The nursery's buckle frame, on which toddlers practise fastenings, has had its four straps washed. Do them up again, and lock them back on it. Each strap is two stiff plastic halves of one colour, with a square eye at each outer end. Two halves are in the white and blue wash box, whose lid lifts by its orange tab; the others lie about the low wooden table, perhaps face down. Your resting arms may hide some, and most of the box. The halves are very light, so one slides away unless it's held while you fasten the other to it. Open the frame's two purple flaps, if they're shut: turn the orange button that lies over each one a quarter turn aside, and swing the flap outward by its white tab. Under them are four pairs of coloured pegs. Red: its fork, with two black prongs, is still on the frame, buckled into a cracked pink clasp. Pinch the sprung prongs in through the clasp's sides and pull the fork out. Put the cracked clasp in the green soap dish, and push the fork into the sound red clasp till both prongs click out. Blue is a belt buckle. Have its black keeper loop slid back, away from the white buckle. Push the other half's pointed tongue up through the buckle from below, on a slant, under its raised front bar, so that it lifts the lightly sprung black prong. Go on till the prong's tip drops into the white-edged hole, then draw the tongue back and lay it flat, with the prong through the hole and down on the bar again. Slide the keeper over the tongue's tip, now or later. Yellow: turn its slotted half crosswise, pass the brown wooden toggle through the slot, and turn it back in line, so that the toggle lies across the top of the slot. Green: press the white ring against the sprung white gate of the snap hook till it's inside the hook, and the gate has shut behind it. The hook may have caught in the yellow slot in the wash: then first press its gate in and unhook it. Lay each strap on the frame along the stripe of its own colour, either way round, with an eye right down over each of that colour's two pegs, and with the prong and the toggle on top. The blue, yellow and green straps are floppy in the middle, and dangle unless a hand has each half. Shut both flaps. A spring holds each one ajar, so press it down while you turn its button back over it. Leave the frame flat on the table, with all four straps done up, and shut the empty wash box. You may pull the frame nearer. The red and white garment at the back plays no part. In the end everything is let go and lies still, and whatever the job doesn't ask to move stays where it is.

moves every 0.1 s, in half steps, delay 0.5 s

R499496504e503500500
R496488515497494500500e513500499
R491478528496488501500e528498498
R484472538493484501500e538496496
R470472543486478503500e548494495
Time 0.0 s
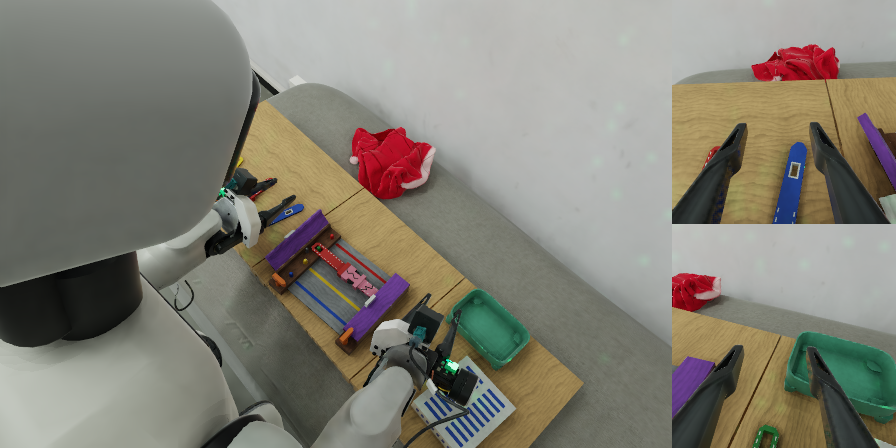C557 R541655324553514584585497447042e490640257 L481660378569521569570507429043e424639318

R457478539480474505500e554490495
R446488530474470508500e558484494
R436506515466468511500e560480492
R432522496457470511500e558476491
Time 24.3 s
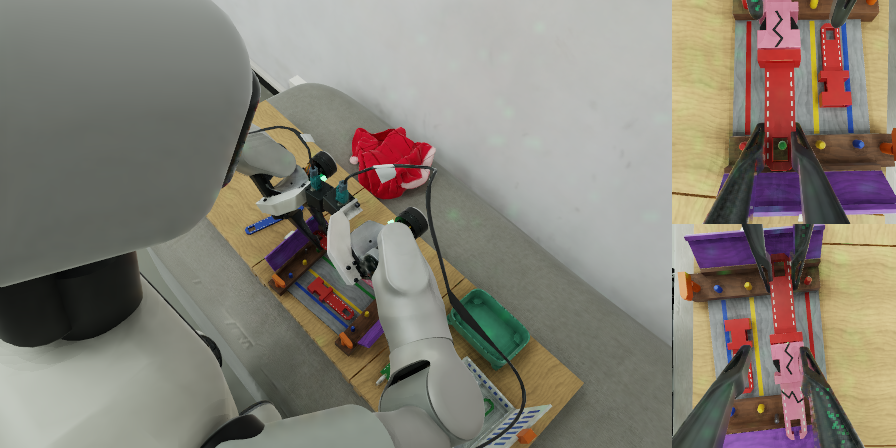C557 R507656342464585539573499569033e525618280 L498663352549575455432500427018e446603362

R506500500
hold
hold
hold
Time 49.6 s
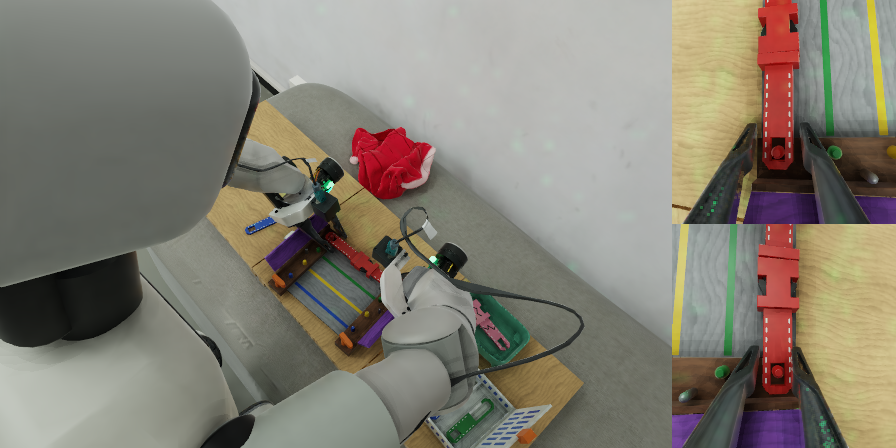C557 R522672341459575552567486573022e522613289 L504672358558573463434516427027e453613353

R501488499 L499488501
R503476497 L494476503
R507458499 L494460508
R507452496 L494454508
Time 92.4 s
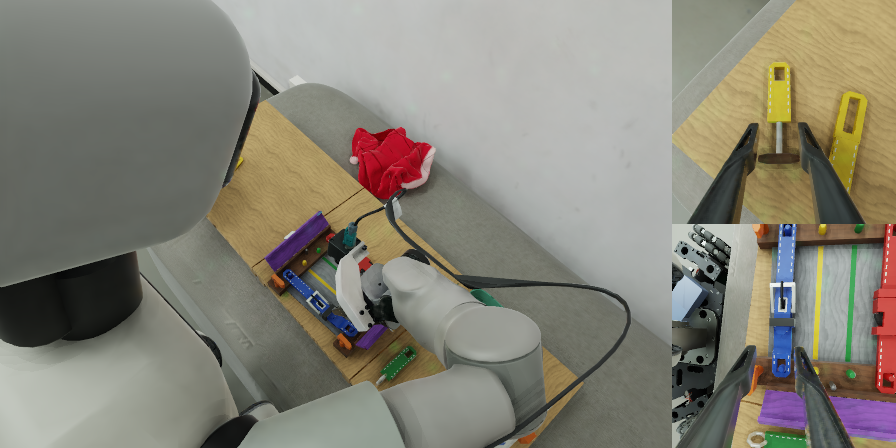C557 R504659325450582527566516573027e534596281 L440669403514568572598500481028e411606360

L505520511500502500500
L503518506
L503516500
L501516499
L500516497
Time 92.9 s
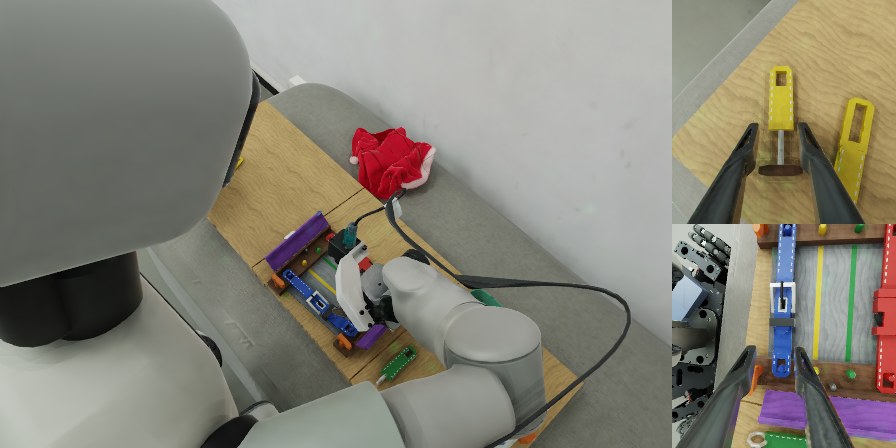C557 R504659325450582527566516573027e534596281 L440671405514568572598500481028e412608361

L500510497499502501472
L501504499499502501472
L501502499500500500483
L501502499500500500483
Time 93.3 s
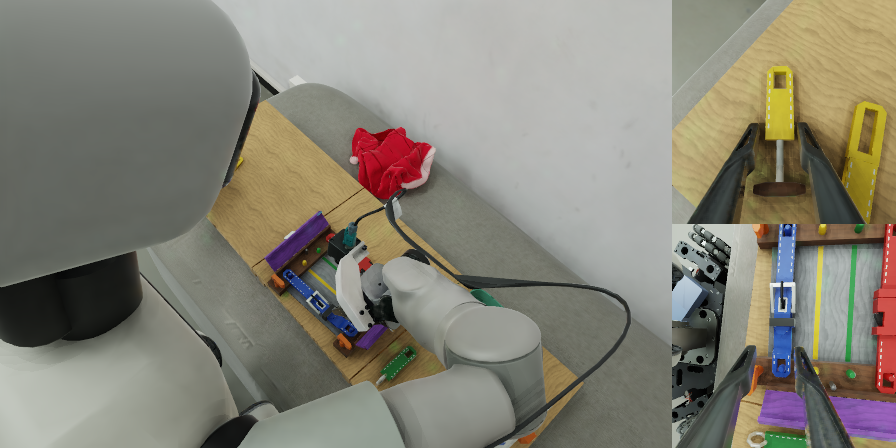C557 R504659325450582527566516573027e534596281 L441674407514568572598500481028e415610360

L501502499500500500483
L501478499
L501456499
L516438488501512499490
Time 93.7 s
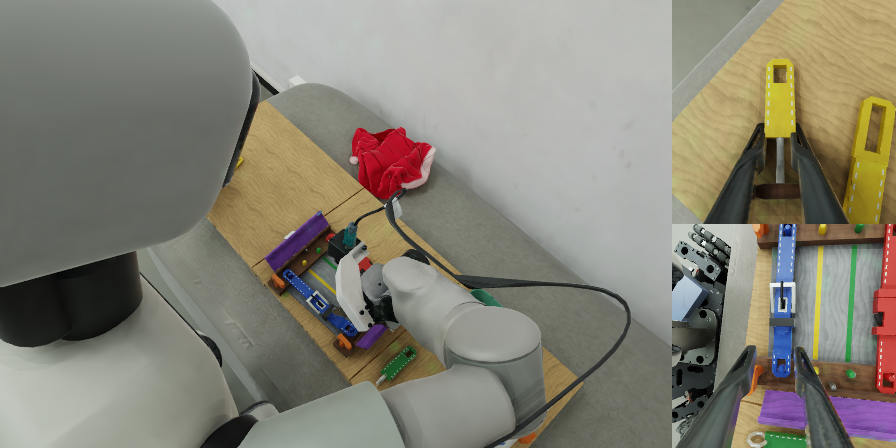C557 R504659325450582527566516573027e534596281 L440675407514568572598500480017e415611360

L533432468501524499490
L536430462500528500490
L536430465500528500490
L519458482501514499490
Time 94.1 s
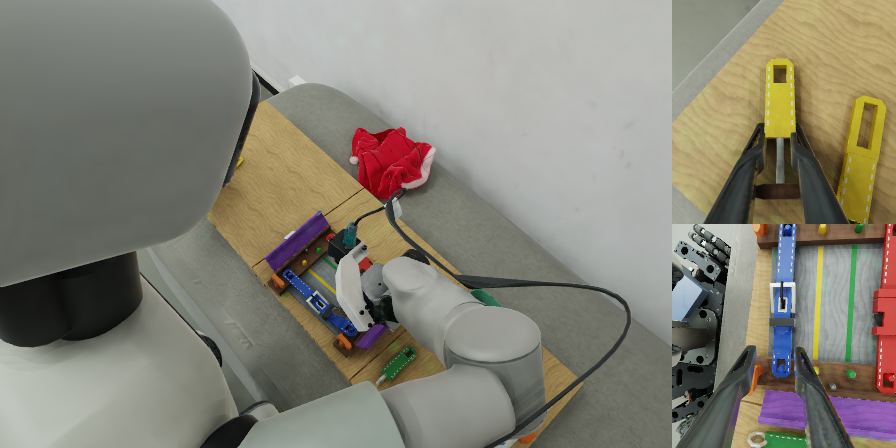C557 R504659325450582527566516573027e534596281 L441673406514568572598501480017e414609360

L504488496
hold
hold
hold
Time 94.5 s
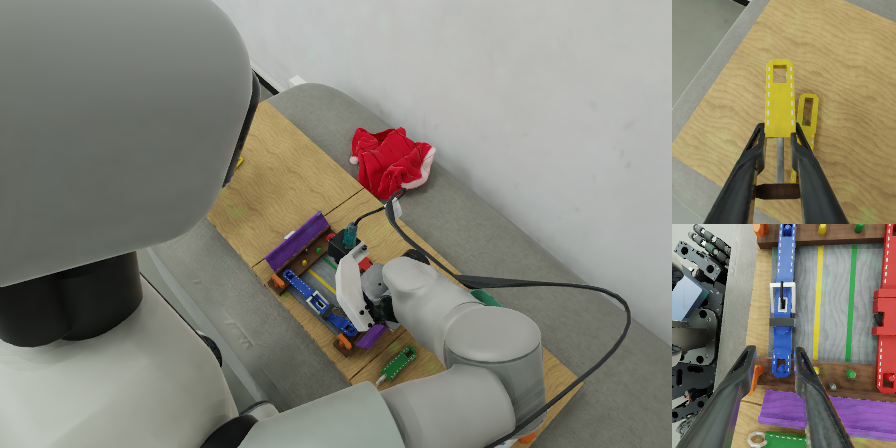C557 R504659325450582527566516573027e534596281 L448657399528569567592500461017e407599361

R504498504503498500500e501500499
R517492509513494499500e504500490
R532486510523490498500e507500482
R538484508523488498500e509500478
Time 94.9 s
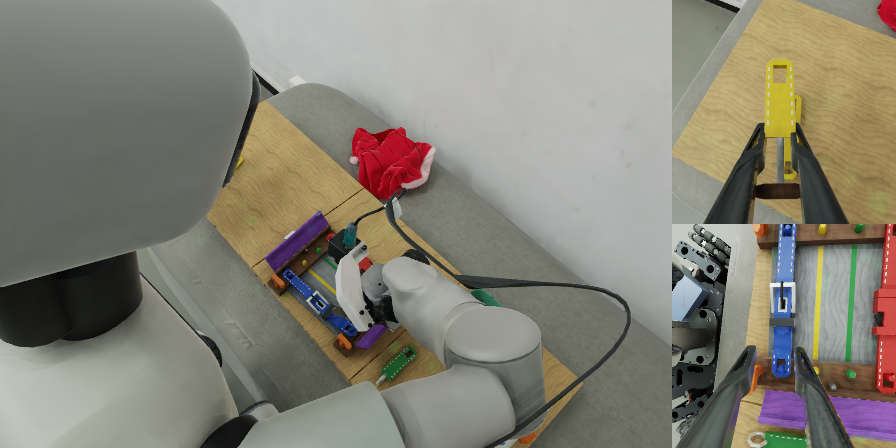C557 R504659325450582527566516573027e534596281 L449655398529568567592500460017e406597361

R535486502518490496500e507502479
R524492499511494497500e504502485
R510498499e503502494
hold
hold
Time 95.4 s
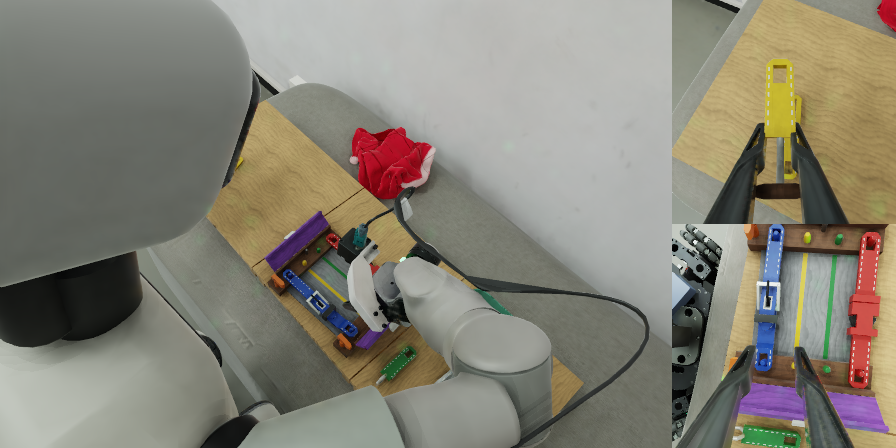C557 R509656327449579534560505579027e535595278 L449655398529568567592500460017e406597361

hold
hold
hold
L510502499500506500490e504502501
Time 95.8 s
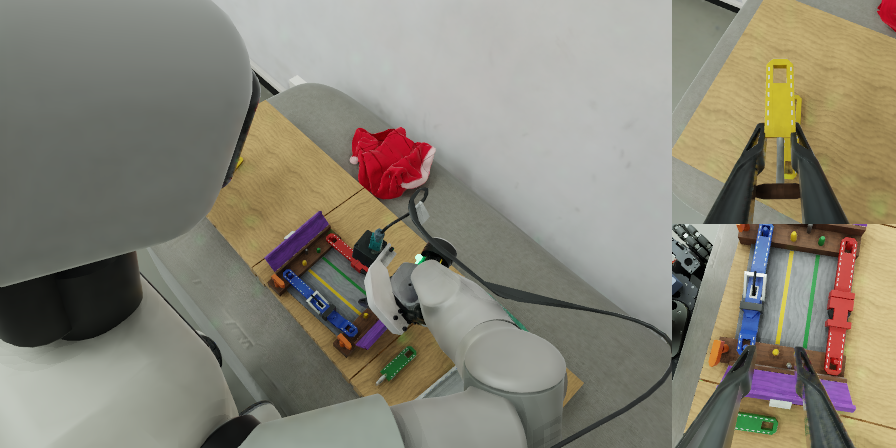C557 R512654327449578537558500581027e536596276 L449655398529568567592500460017e406597361

L538506491500518494490e514508506
L575510474500534489490e528516509
L608512457497552486490e542522512
L630512436497566483490e554526512
L637510412499576484490e565528510
L636510388499584487490e573526507
L625508371500590489490e578524500
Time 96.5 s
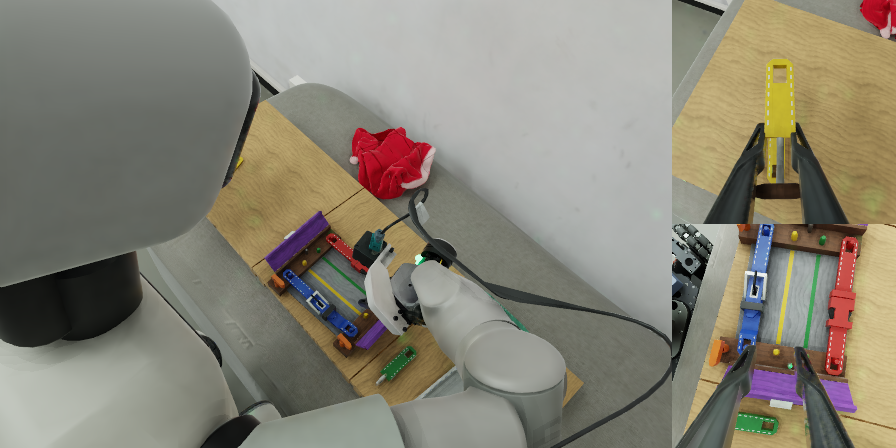C557 R512655327449578537558500581027e536596276 L455656396538567564587497452017e408599362

L606506359503594492490e579520493
L582506357507592496490e578516489
L557508364513586499490e572512483
L535510380514578500490e563508481
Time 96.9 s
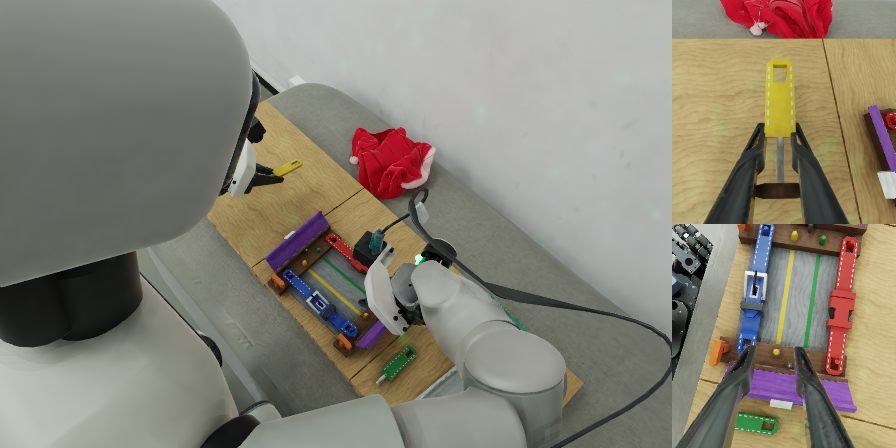C557 R512655327449578537558500581027e536596276 L486659377575560528544487411017e422605363

L519510404513564502490e553504482
L510508432511548503490e538502485
L503506463508528503490e523502489
L503502489504510501490e509500497
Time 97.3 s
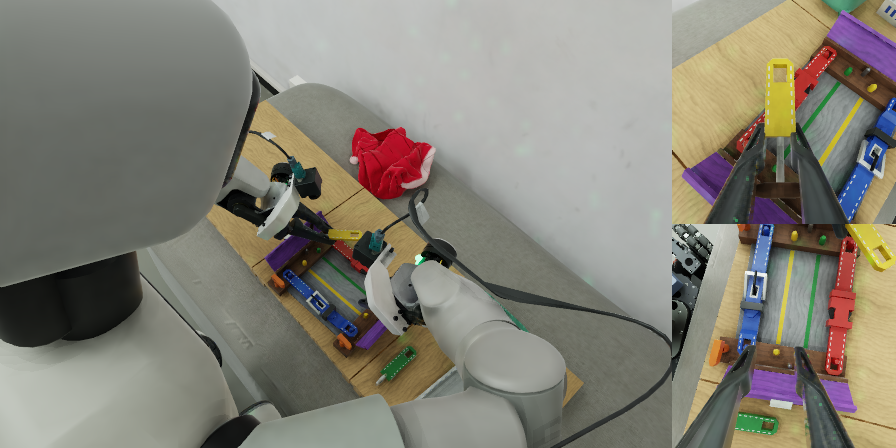C557 R512655327449578537558500581027e536596276 L504660347578557476476492403017e437608362

hold
hold
hold
hold
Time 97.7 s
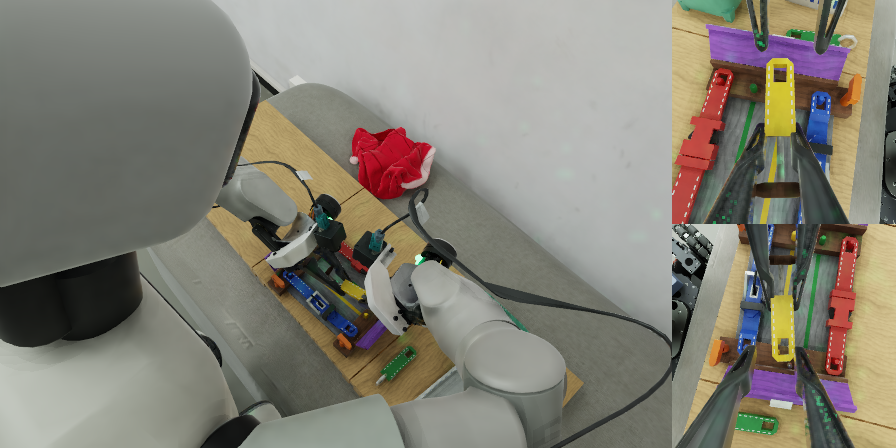C557 R512655327449578537558500581027e536596276 L507662332565561455445497417017e446609359

R497510503
R493518504500498500500
R490520504
R491522506
R494518503
R497514500
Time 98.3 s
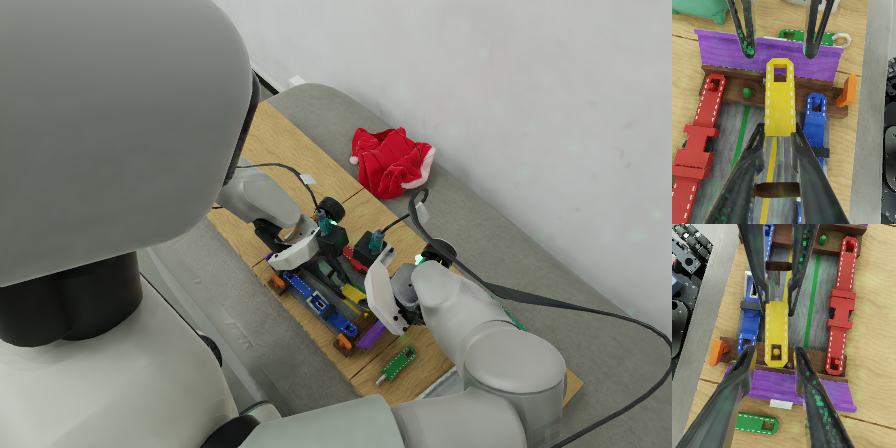C557 R513655327449578537559500581027e536596276 L507662331564561454442498418017e447609358

R497514500e494498514
R497514500e493498515
R501506501500498497473
R501502501501498499473
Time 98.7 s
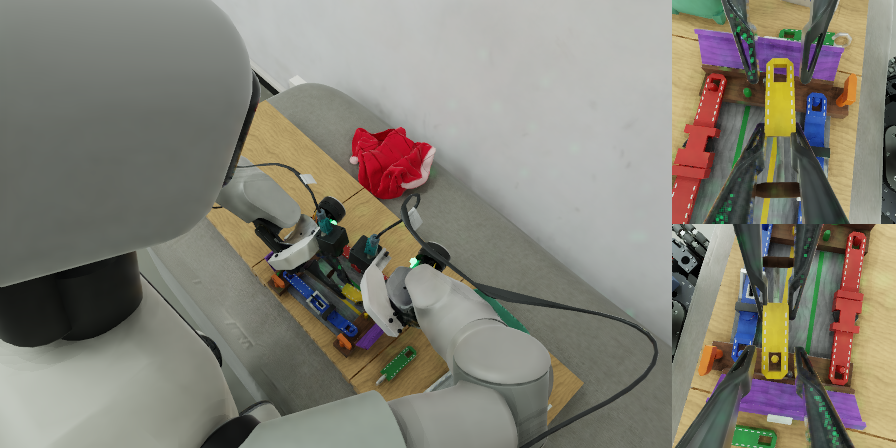C557 R511659328449578536558500582027e534599278 L507662331564562454442498418017e447609358

R499500501500500500483
R499500501499500499483
R499500501499500499483
L500500500499500499514
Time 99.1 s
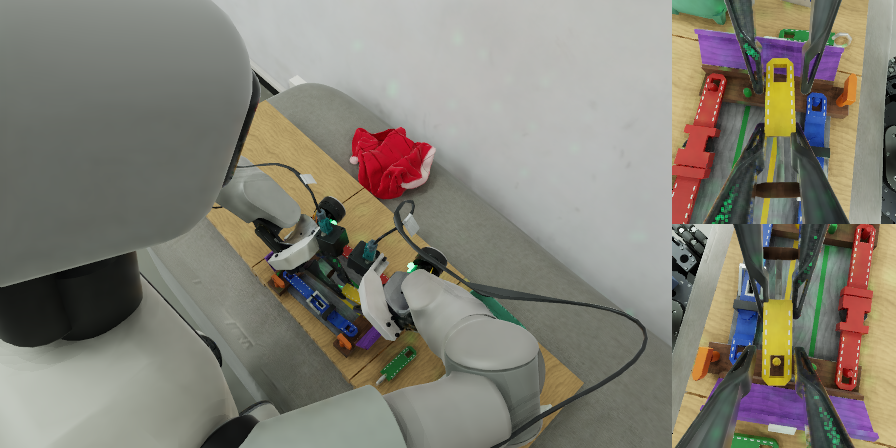C557 R511662328448578536558500582022e534599280 L507662331564562454442498418017e447609358

L499500499499500499510
L499500499500500500507
hold
hold
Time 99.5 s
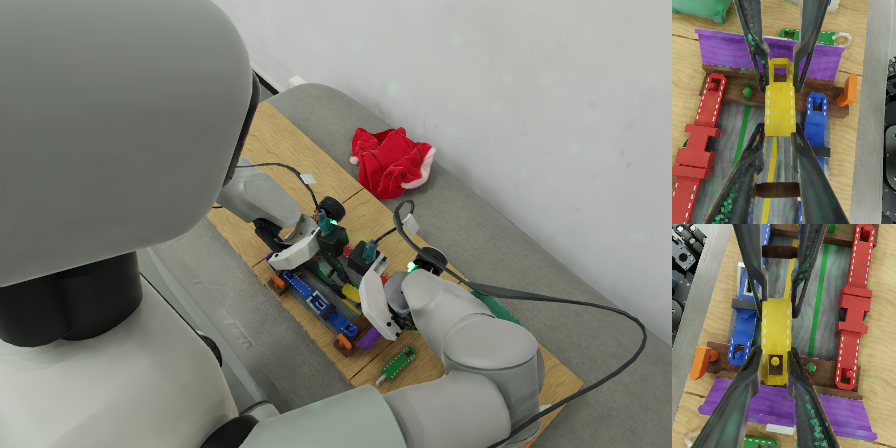C557 R511662328449578536558500582017e534599280 L507662331564562454442498418017e447609358

hold
L496488504
L494478506
R500498500 L496474507
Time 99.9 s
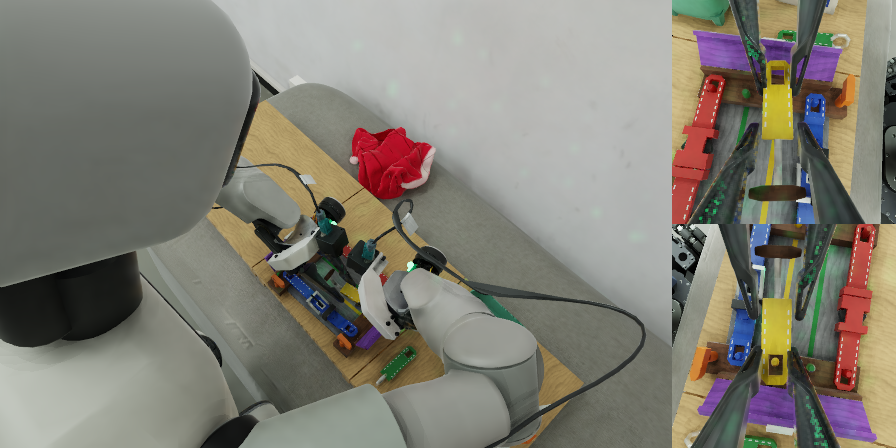C557 R511662328449578536558500582017e534599280 L507662331564561453442498418027e447609359

L494474506
R501498499 L494476506
L496478504
L496480504
R500498500 L496482504
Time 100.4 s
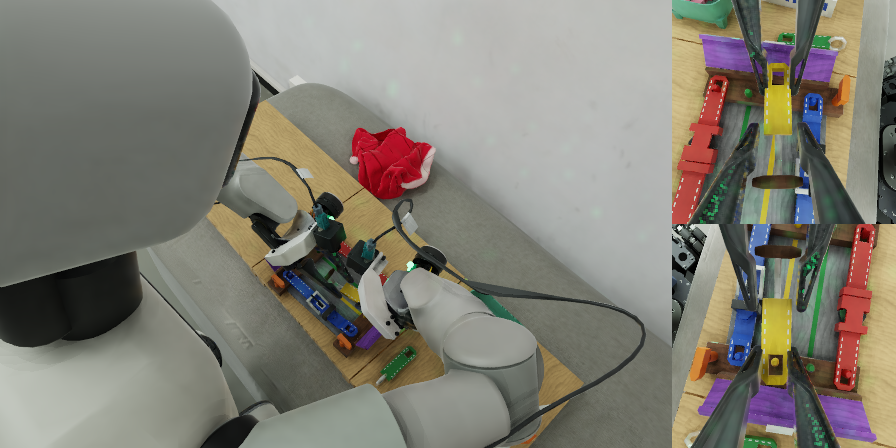C557 R511662328449578536557500582017e534599280 L506659331564561453442498418027e445607360

L497484503
L497486503
L497492503
R500476500 L500472503
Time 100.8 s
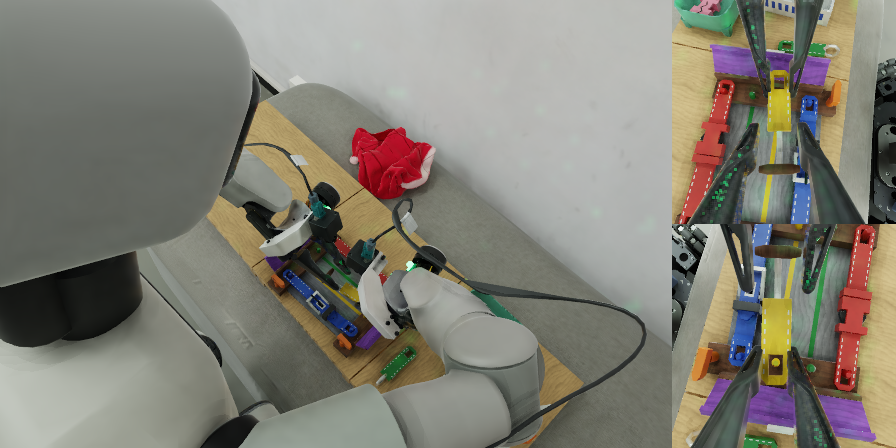C557 R511661328449578536557500582017e534599280 L505655332564561453442498418027e443604362

R500454500 L500450500
R501468501 L503466500
R501492501 L501492501
hold
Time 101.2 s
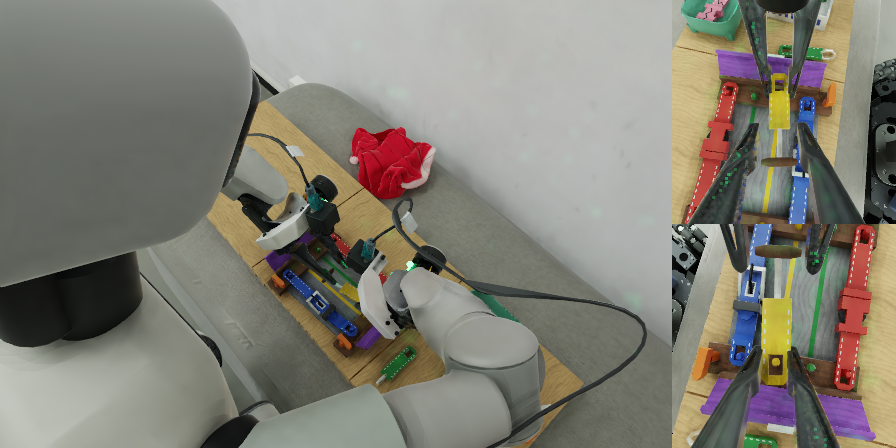C557 R511661328449578536558500582017e534598280 L504651333564561454442498418027e442602363

hold
hold
hold
L500502508496492501500e494502500
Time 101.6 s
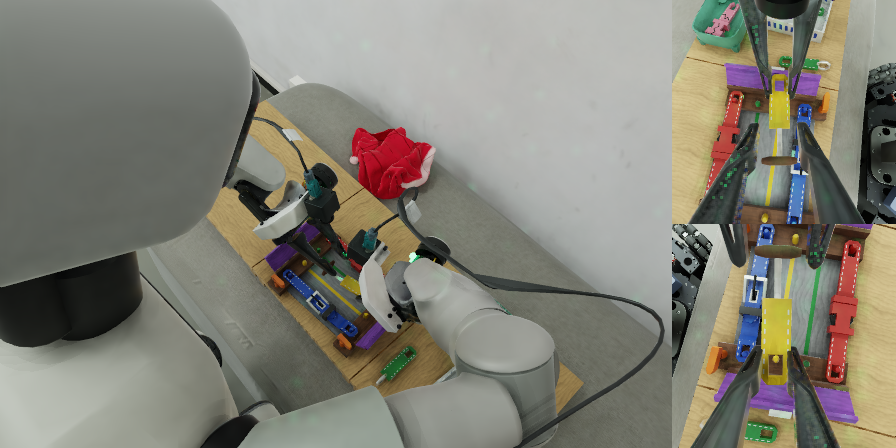C557 R511656328449578536558500582017e535595279 L504645333564561453442498418027e440599364

L498506532487470501500e480510503
L493516568480442503500e460518505
L476532601477420505500e445524503
L447548629477402511500e431524500
L410562646481394518500e422520494
L373570648491392525500e421512490
L341568635498394532500e424504485
